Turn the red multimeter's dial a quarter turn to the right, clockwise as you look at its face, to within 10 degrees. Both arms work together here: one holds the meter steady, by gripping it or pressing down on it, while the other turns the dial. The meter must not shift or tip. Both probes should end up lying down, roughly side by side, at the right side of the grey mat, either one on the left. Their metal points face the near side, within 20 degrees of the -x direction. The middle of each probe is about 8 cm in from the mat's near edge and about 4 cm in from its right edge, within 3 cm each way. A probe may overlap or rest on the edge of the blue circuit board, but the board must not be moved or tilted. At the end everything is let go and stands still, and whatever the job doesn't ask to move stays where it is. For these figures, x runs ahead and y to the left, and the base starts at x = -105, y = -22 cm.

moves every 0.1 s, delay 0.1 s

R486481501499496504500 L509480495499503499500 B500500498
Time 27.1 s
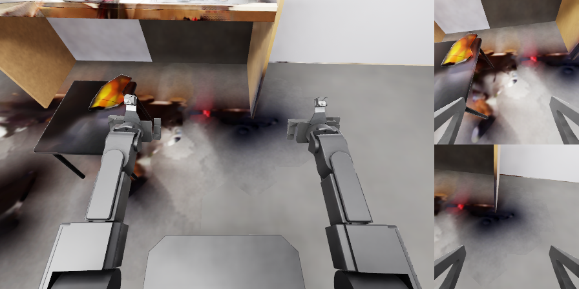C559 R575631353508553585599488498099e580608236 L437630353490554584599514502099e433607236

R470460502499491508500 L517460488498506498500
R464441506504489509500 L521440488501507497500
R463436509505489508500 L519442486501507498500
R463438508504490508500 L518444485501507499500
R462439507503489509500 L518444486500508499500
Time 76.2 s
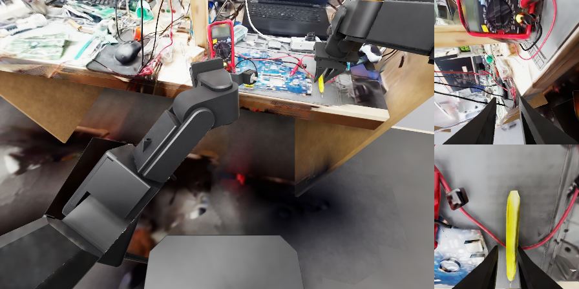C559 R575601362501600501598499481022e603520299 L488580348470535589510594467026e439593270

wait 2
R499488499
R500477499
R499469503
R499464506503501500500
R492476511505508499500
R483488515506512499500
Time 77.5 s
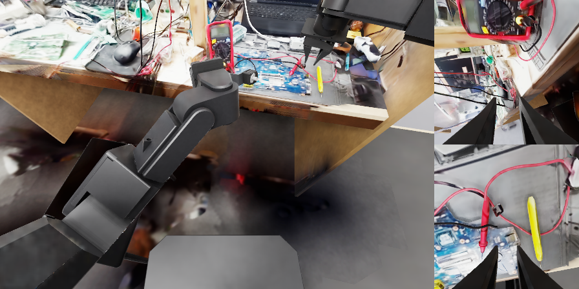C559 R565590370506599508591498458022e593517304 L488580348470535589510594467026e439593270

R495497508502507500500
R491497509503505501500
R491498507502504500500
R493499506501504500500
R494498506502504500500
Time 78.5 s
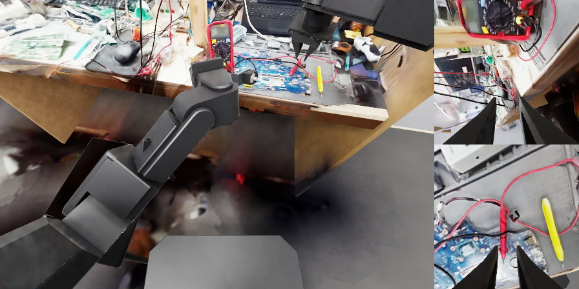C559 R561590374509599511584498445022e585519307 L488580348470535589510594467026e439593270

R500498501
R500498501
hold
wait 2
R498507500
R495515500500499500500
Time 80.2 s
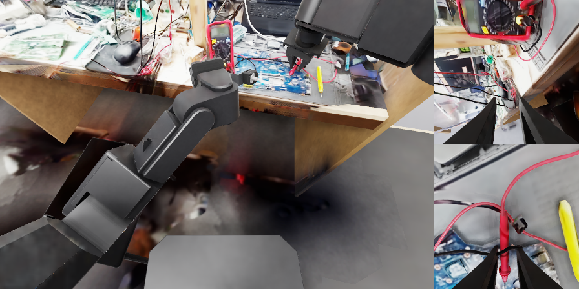C559 R560600375509599512583499445020e583526307 L488580348470535589510594467026e439593270

R497501499500499500494
R499500500500499499494
R499500500500499500494
R498499500500500500495
R499500500500500499495
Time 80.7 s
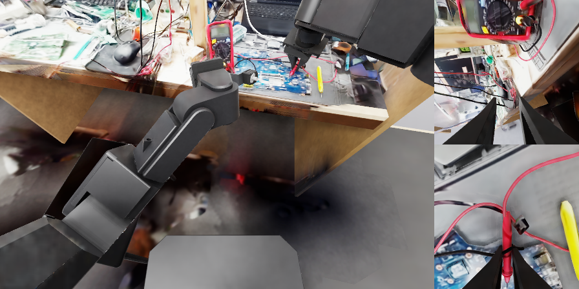C559 R560600375509599512583499445010e583526307 L488580348470535589510594467026e439593270

R499500500500500500495
R499500500500500500495
R501500500500500500495
R501500500500500500507
R501498499
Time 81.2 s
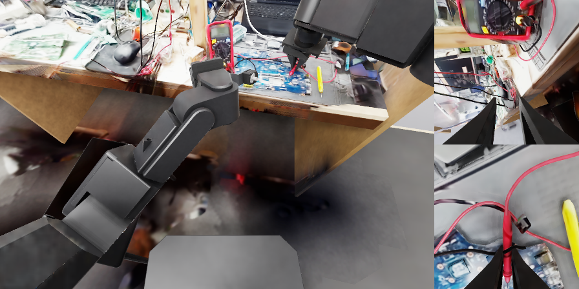C559 R559600375509599512583499445009e583526307 L488580348470535589510594467026e439593270

R501496499
R501491500
R502487501
R504483502
R504477504
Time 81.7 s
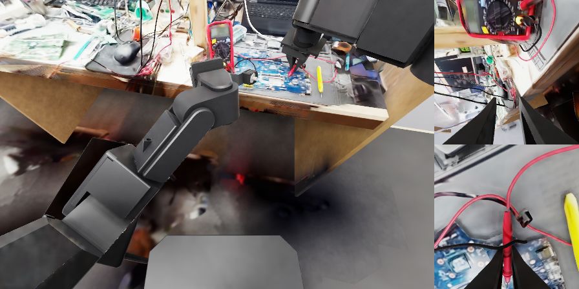C559 R558598374508599510584499445009e583525308 L488580348470535589510594467026e439593270

R504476504
R506477503
R507485502
R510491502
R511495501
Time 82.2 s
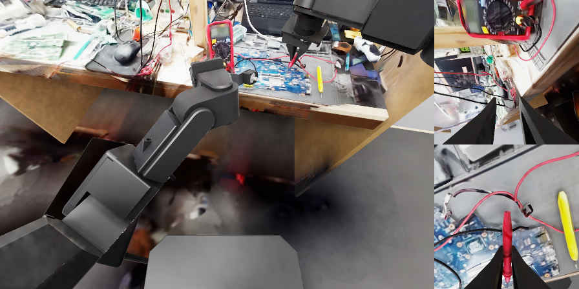C559 R556592374508599511585499447009e583521308 L488580348470535589510594467026e439593270

R511495501
R511495501
R511495502
R509495502
R504496502
R502498501
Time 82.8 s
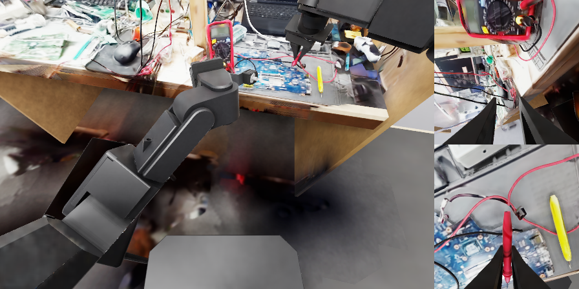C559 R558591375509599512584499446009e584520307 L488580348470535589510594467026e439593270

R502500500
hold
hold
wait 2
R513500492499493498500
R526501484498486496500
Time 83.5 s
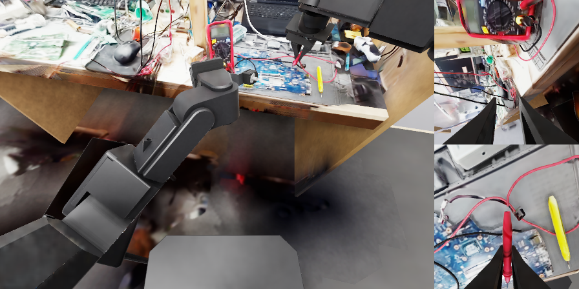C559 R559591374508599511586499449009e587519306 L487580348470535589510594467026e439593269

R523499488499491496500
R520499487499490497500
R518500485499484496500
R515500486499490497500
R521500486499491497500
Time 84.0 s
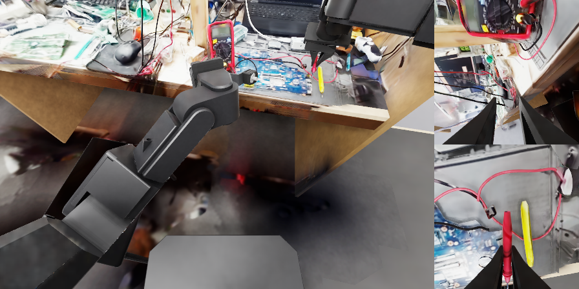C559 R573591367513599511594492466009e598516301 L488580348470535589510594467026e439593270

R517500486498486497500
R517500487498490497500
R514505491500494498500
R506510493500493498500e510508494
R503510493499495499500
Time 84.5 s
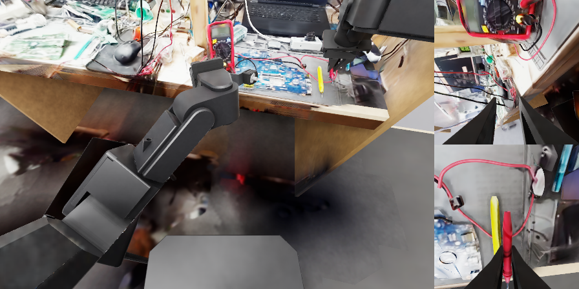C559 R581591363516598513597486481009e606515297 L488580348470535589510594467026e439593270

R499515493
R496515497
R495513498
R495512499
R494508500
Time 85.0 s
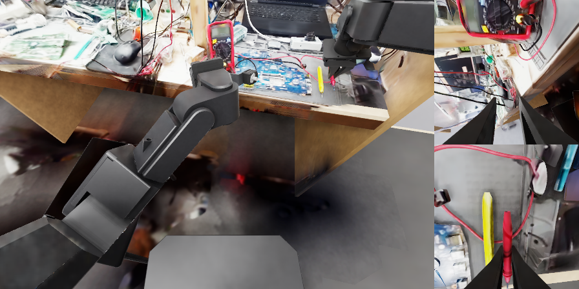C559 R582597361516598512598486483009e607517296 L488580348470535589510594467026e439593270

R494508500
R494509500
R494509500
R494508500
R494507501
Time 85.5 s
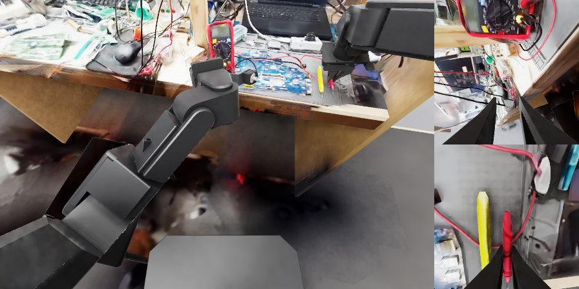C559 R583599361516598512597486483009e607519296 L488580348470535589510594467026e439593270

R493506500
R493505500
R492504500499500501514
R492503501499500501510
R491503501500499501505
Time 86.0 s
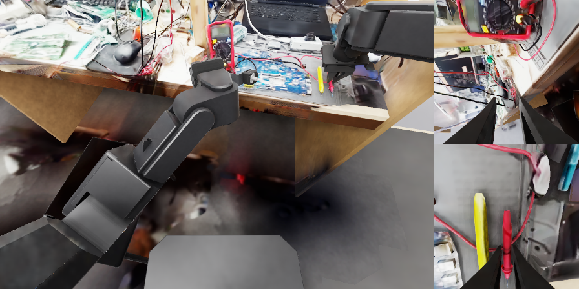C559 R584600361516598512597486482019e607520296 L488580348470535589510594467026e439593270

R490503501
R490503499
R493502500
R497500500
hold
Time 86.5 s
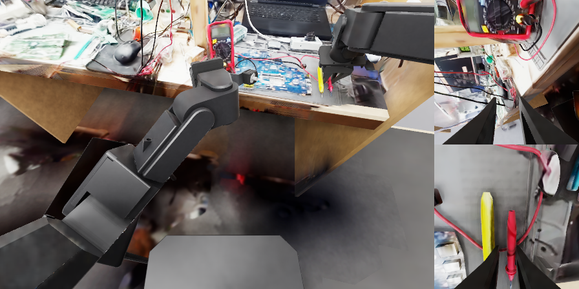C559 R582601361516598512598487483019e606520297 L488580348470535589510594467026e439593270

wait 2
R499488500
R499475500
R489463503501499500511
R482456506502500500512
R472459505501499499522
